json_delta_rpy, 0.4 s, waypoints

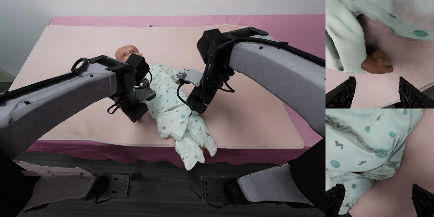R 298 -113 101, -1 13 -99, 87 -50 -7, 85. L 254 128 64, 2 4 -100, -67 -74 -4, 55. Camera 57 2 552, 41 3 -91, 3 -100 -2

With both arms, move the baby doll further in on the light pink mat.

{"right": {"position": {"x": -82.9, "y": -20.4, "z": -7.9}, "rotation": {"roll": -1.6, "pitch": -1.4, "yaw": -26.3}, "grip": 0.92}, "left": {"position": {"x": 0.2, "y": -4.5, "z": 6.6}, "rotation": {"roll": -6.9, "pitch": -0.2, "yaw": -55.3}, "grip": 0.59}}
